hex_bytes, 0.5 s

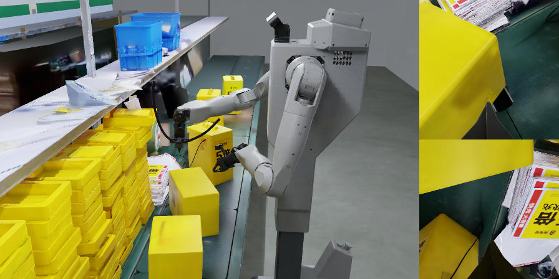R -161 832 2113, -4 98 20, -100 -3 -4, 0. L 27 918 2045, -69 64 34, 57 20 79, 0. Base. Camera 1153, 0 34 94, 100 0 0

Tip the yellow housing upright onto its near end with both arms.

A6B8DC8C98C9723658FFF7C799D95680095165EFFF800800806
